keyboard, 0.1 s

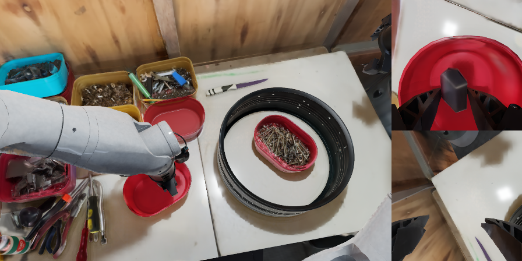R 457 526 473, 7 91 42, -33 42 -85, 79. L -90 735 186, 0 100 0, 49 0 -87, 34. Camera 775, 0 91 42, 100 0 0

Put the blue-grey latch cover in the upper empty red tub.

R> x1 L> f5 x34
